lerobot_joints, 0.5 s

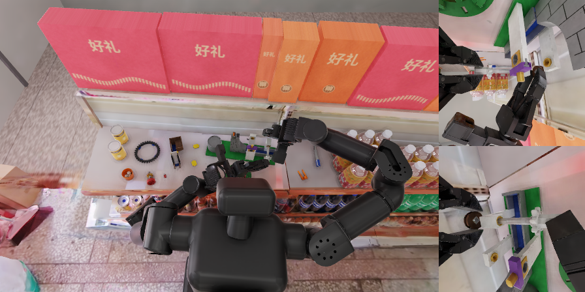R joints -118 -55 114 -113 24 -15 54, 523 -149 104, 52 17 -84, 8 96 25, 36. L joints -14 30 -40 -131 119 12 36, 368 -126 102, 41 -88 -23, -2 -26 97, 16. Camera -167 46 1088, 53 3 -85, 8 -100 1
{"right_j1.pos": -118.0, "right_j2.pos": -55.2, "right_j3.pos": 114.3, "right_j4.pos": -113.2, "right_j5.pos": 23.7, "right_j6.pos": -14.9, "right_j7.pos": 53.9, "right_grip.pos": 35, "left_j1.pos": -13.7, "left_j2.pos": 30.5, "left_j3.pos": -40.1, "left_j4.pos": -131.1, "left_j5.pos": 118.9, "left_j6.pos": 12.5, "left_j7.pos": 36.3, "left_grip.pos": 15}

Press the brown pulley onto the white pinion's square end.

{"right_j1.pos": -118.0, "right_j2.pos": -55.2, "right_j3.pos": 114.3, "right_j4.pos": -113.2, "right_j5.pos": 23.7, "right_j6.pos": -14.9, "right_j7.pos": 53.9, "right_grip.pos": 25, "left_j1.pos": -14.6, "left_j2.pos": 30.0, "left_j3.pos": -40.1, "left_j4.pos": -130.0, "left_j5.pos": 119.3, "left_j6.pos": 12.7, "left_j7.pos": 36.3, "left_grip.pos": 0}
